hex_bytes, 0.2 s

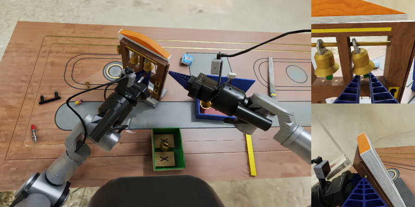R 95 460 339, -85 -1 53, 45 50 74, 0. L 18 518 382, 53 0 85, 85 0 -53, 18. Camera 723, 8 90 43, 100 -9 0

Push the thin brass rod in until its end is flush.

800800825800800800FFF8008008008027FD7F4FFF
